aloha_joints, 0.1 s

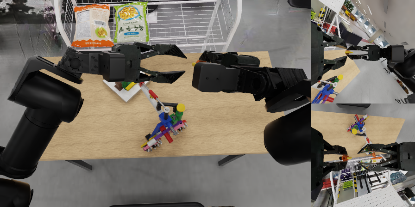R joints -59 -56 54 -147 -3 78 49, 481 -122 320, 61 33 -72, 78 -12 62, 21. L joints -32 28 -28 -113 4 13 -63, 464 -64 354, 14 -94 -33, -79 9 -61, 29. Camera 157 10 846, 38 -2 -92, -3 -100 0
[-0.564, 0.493, -0.491, -1.975, 0.076, 0.223, -1.093, 0.31, -1.038, -0.985, 0.950, -2.561, -0.050, 1.366, 0.850, 0.23]

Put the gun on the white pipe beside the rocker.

[-0.576, 0.464, -0.523, -1.949, 0.054, 0.220, -1.080, 0.30, -1.039, -0.985, 0.951, -2.561, -0.050, 1.367, 0.850, 0.00]
